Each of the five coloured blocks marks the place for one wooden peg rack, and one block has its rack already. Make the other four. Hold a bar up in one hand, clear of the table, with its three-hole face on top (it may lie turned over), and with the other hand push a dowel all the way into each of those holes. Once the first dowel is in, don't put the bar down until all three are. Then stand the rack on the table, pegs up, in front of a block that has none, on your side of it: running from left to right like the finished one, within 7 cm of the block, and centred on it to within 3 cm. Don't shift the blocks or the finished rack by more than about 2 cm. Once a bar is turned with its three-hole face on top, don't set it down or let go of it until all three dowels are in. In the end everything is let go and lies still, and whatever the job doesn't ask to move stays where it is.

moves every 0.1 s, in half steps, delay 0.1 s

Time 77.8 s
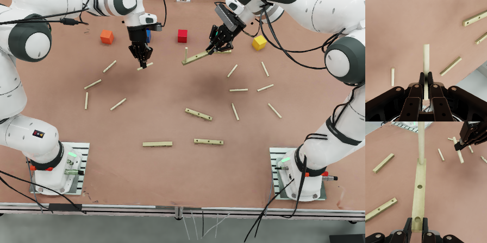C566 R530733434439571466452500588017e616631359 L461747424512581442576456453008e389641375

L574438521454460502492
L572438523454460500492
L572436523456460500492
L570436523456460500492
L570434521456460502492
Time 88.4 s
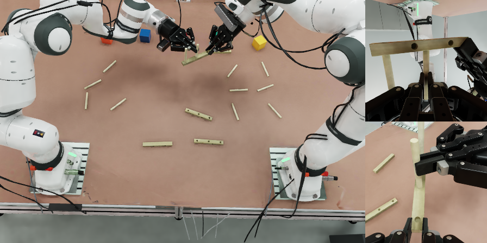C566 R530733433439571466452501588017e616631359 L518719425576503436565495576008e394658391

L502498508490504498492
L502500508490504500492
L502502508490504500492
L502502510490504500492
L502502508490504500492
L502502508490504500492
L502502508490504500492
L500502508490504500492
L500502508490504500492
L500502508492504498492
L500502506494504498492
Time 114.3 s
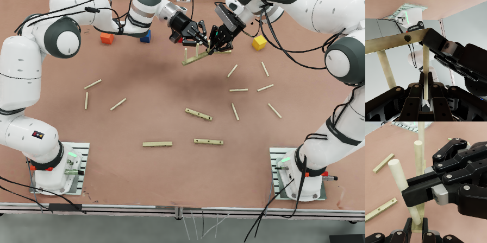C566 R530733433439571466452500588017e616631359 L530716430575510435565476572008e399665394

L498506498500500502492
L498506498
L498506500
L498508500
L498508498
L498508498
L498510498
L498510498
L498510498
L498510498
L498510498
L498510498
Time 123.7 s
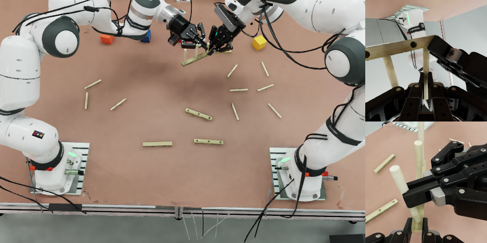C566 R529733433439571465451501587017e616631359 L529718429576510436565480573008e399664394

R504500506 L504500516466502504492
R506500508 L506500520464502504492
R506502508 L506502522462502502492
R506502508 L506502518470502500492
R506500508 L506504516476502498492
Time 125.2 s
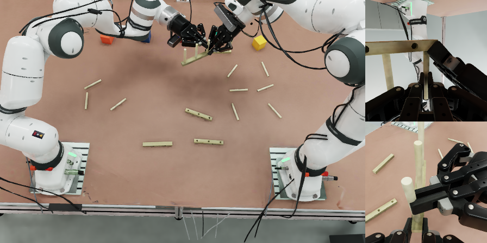C566 R529733433439571466452500588017e616631359 L529719431576503435565496576008e400670396

R504500502 L504506508490502498492
R504500502 L504506508490502498492
L504506508490502498492
L504506508490502498492
L504506508490502498492
L504506508490502498492
L504506508490502498492
L504506508490502498492
L504506508490502498492
L504506510486502498492
L506506512482502496492
L508506512482502496492
L508506512484502496492
L508506510486502496492
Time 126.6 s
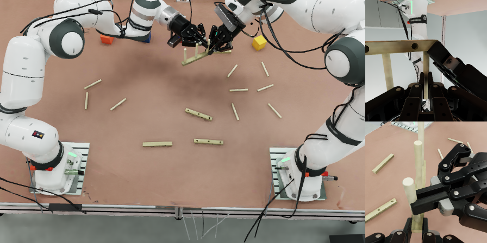C566 R530733433439571466452500588017e616631359 L529719432576501435565498576008e400671397

L508506510488502498492
L506504508488502498492
L506504508488502498492
L506504508488502498492
L506504508490502498492
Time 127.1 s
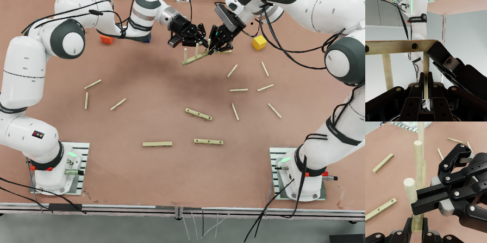C566 R530733434438571466452500588017e616631359 L530719432576500435565498576008e400672397

L506504508490502498492
L506504508490502498492
L504504508490502498492
L504504508490502498492
L504504508490502498492
L504504508490502498492
L504504508490502498492
L504504508490502498516
L504504508490502498516
L504504508490502498516
R500502492 L504502512490500496508
R496506486 L502494516492500496500
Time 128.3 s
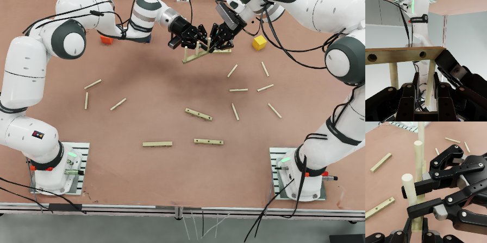C566 R530732435438571467453499588017e616631359 L530721431575500434566501575024e400673398

R496506486 L502490518494500496500
R496506486 L480488538
R496506486 L457486556
R496506484 L431488569
R498510484 L411488579
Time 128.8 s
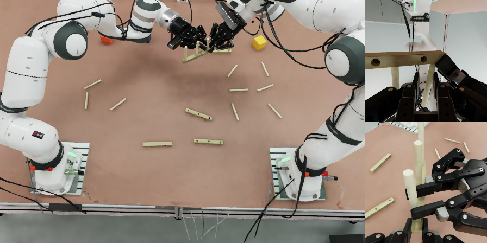C566 R530732436438571468453499588017e616631359 L528722433574498433567502574024e400675399

R498510482 L407484577
R498510482 L409478573508496492500
R496510480 L415474567518496488500
R496510480 L425472555532498482500
R496510480 L432472547542500478500
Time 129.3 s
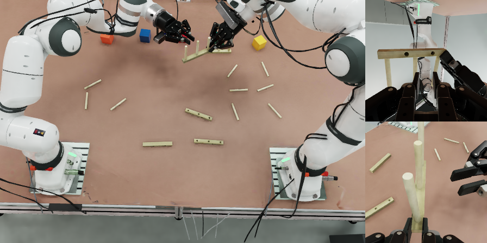C566 R530731436438571468453499588017e616631359 L511724442574499433567501574024e393676401

R496510480 L440470539550500476500
R498510484 L446466535554500477500
R500510486 L448466531556502477506
R500510492 L446466527556502477506
R502508494 L444468525556502475507
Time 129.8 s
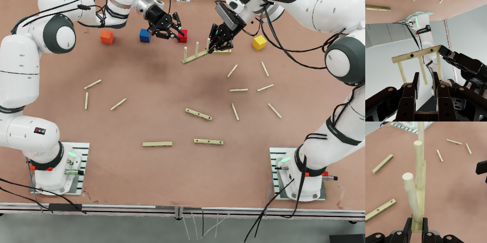C566 R530732434438571466452500588017e616631359 L501724447572509432568473568026e389673401

R502508496 L444470523556500475500
R502506496 L442474521558500477500
R502506496 L444476521558498477500
R502506496 L446476523560498477500
R502506496 L446476523560498477500
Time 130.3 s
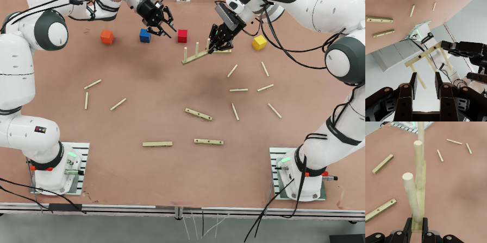C566 R530732434438571466452500588017e616631359 L492723450572520434564444552031e385666399

R498512502500506500490 L446478523560498479506
R494516510500514500490 L446478523558498479506
R490518518500522500490 L448480521558498479507
R488518526502528500490 L450480520560500479500
R486518526500532498490 L454482520560502481500
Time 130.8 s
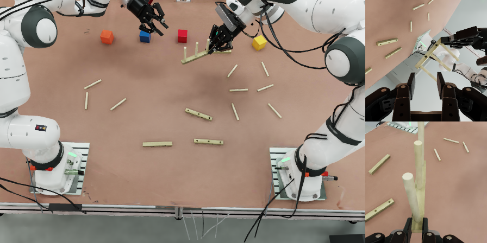C566 R529734435436571469456500590017e616631359 L483722452574530440556422529037e381657394

R484516526500532498490 L458484518560502481500
R484514524498532498490 L464484518558504483500
R486512524500532500490 L468486516558506483500
R488512526500532500490 L472486514558508485500
R490512526500532500490 L474486514558510485500
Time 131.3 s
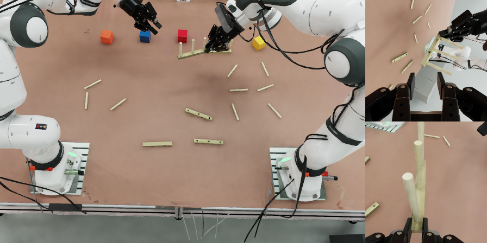C566 R527737440432571480471500596017e615631358 L477723454575540447547412500038e378650389

R490512524498532498490 L480488514558512487505
R490512524498532498490 L482488514558514487505
R488512524500534498490 L488488514558514487505
R488512526500534500490 L490488512558516489500
R488514524500532500490 L494490512558516489500
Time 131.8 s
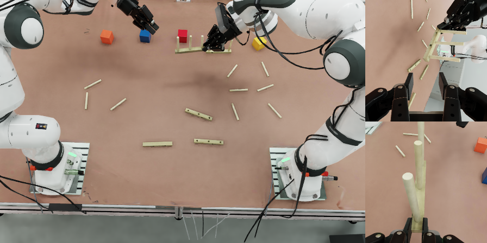C566 R525740444430571492488500599017e614631358 L474725454573550453538413467043e378646385

R490514524498532500490 L496490510560518491500
R490514526498532498490 L500492510558518491500
R490516528498532498490 L502492508558520493500
R492514522498524498490 L506494508558520495500
R494512514498516500490 L510494508558520497500
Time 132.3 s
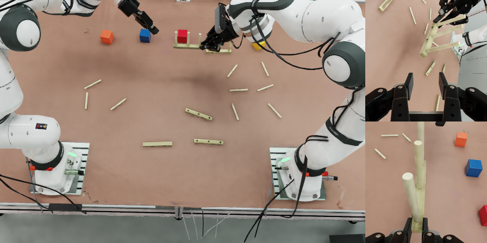C566 R523742448429571504505500600017e613631357 L475727454570559461527427438043e378642380

R498508510498510500490 L512494506558522497500
R500506510500508500490 L514494504558522497500
R500504510500508498490 L516494506558524499500
R500504510500508498490 L514496506558524499500
R500504508500506500490 L514496506558524499500
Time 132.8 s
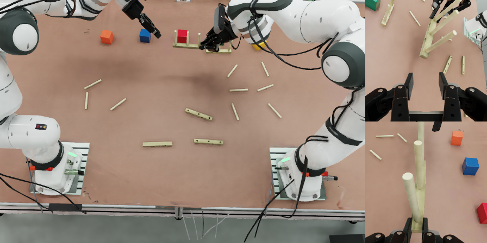C566 R522742448429571505508500600017e613632357 L478731453566569470513449415043e380639376

R498504508500506500490 L514494506558522499500
R498504508500506500490 L512494508556522499500
R498504508 L510492508552520499500
R498504508 L506488508544516498500
R498504508 L506486508542514498500
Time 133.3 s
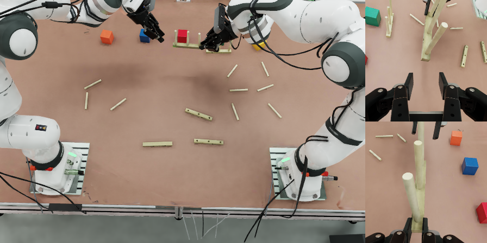C566 R522742449429571506508500600017e612632357 L481734452563575481499476403043e382636372

R498504506 L506486510544514498500
R498504504 L508486510542514498500
L506482510530508498500
L502476510520504498500
L498472514514500498500
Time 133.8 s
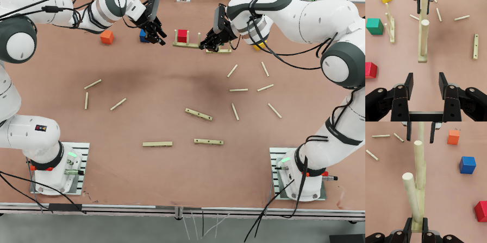C566 R522743449430571507510500599017e612632358 L483737451561578489489495401043e383635369

L498472516512498498500
L498472516510498498500
L498474516510496498500
L498474516510496498500
L498474516510496498500
L498474514510498498500
L498472514510498498500
L498476510508498498500
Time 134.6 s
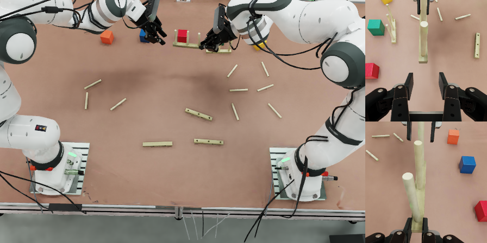C566 R522743449430571507511500599017e612632358 L483736452561578490488497401043e383635369

L498480508508498498500
L498482508506498498500
L498484508506498498500
L500482508506498498500
L500482508506498498500
L500482508506498498500
L500482508506498498500
L500484508506498498500
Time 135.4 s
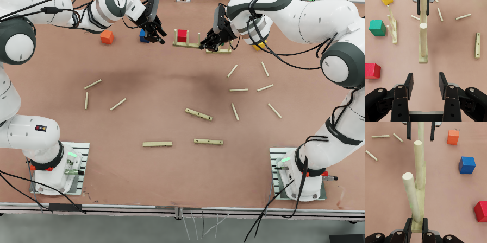C566 R522743450430571508511500599017e612632358 L482735452561579491488498401043e383634368

L500484506
L500490504
L500492502
L500496502
L502496502
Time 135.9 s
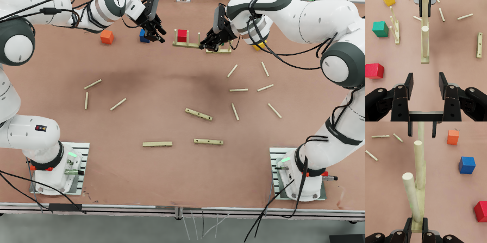C566 R522743450430571508511500599017e612632358 L482734453561579493489500401043e383634367

L502496502
L502494502
L502494504
L502494504
L502494504
L502494504
L502494502
L502494502
L502494502
L502496500
L520510500
L532522498
L544530498
L540530500
L538530504
L534528508
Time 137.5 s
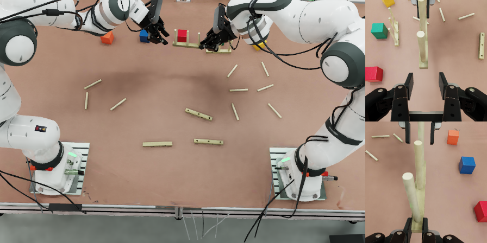C566 R522743450430571508511500599017e612632358 L486736452561579494488502401043e384634368

L534526510
L534522510
L536520512
L536518512
L536516514496498496500
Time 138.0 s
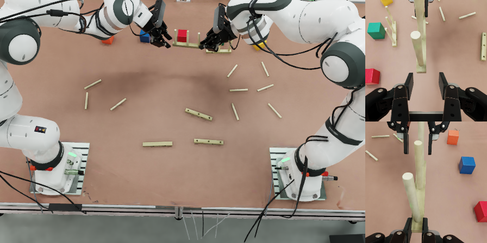C566 R522743450430571508511500599017e612632358 L489740451561579494488502401043e385636370

L534516514496498496500
L528514516496498496500
L524510516
L522508516
L520506516
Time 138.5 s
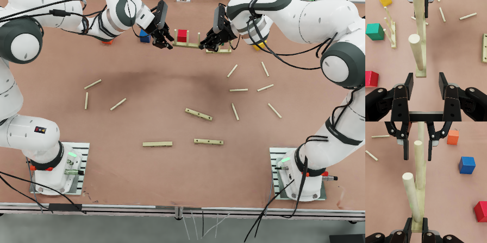C566 R522743450430571508511500599017e612632358 L491742450561579494488502401043e386637371

L520504516
L520504514
L520506514
L520506514
L520506514
L520506514
L520506514
L518506514
L512506510
L506504506
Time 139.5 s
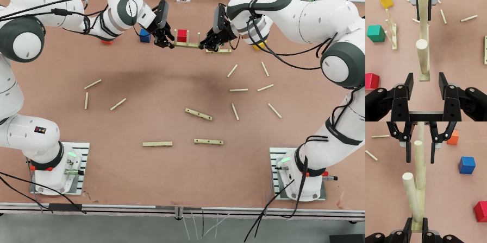C566 R522743450430571508511500599017e612632358 L493742452563578494488501401043e387638373

hold
hold
hold
hold
hold
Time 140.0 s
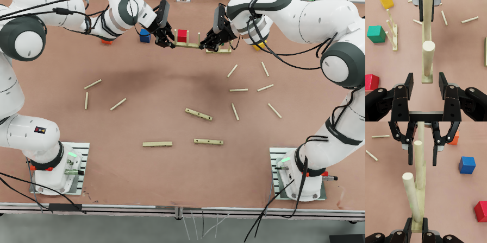C566 R522743449430571507511500599017e612632358 L494742453563577493489501401043e387639374

hold
hold
hold
hold
hold
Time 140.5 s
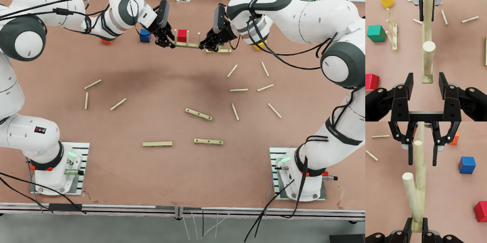C566 R522743449430571507511500599017e612632358 L493743453563578493489500401043e387639374

L498498500500500502460
L498498500500500502460
L498498500500500500460
L498498498500500500472
L498498498500500500483
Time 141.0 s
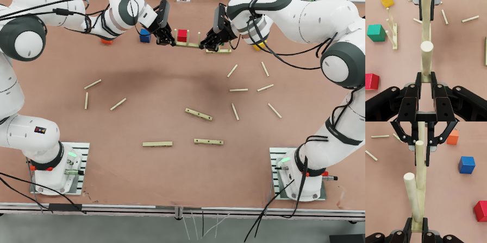C566 R522743450430571508511500599017e612632358 L493743453562578493489500401017e387639374

L498498498500500500483
L498498498500500500483
hold
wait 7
R500500498500500498523
R500500498500500498523
